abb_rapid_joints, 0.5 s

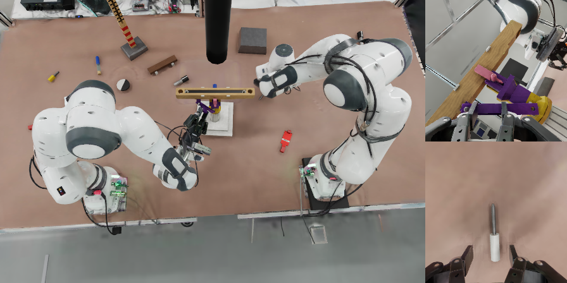R joints 48 20 -20 -140 10 161 -118, 446 -319 26, 7 -5 -100, 65 76 0, 53. L joints -62 31 -26 -146 129 68 -107, 248 31 216, 85 -46 26, -4 -54 -84, 34. Camera -177 11 1164, 29 -1 -96, -6 -100 0
T_ROB_R: MoveAbsJ [48.2,20.3,-20.2,-140.2,10.1,161.5,-118.1], vmax, fine, tool0;
T_ROB_R: g_MoveTo 53.0;
T_ROB_L: MoveAbsJ [-61.8,31.0,-25.9,-146.4,129.0,67.6,-106.9], vmax, fine, tool0;
T_ROB_L: g_MoveTo 33.8;

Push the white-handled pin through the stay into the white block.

T_ROB_R: MoveAbsJ [48.0,22.5,-19.9,-138.7,11.3,161.9,-118.6], vmax, fine, tool0;
T_ROB_R: g_MoveTo 53.5;
T_ROB_L: g_MoveTo 0.0;
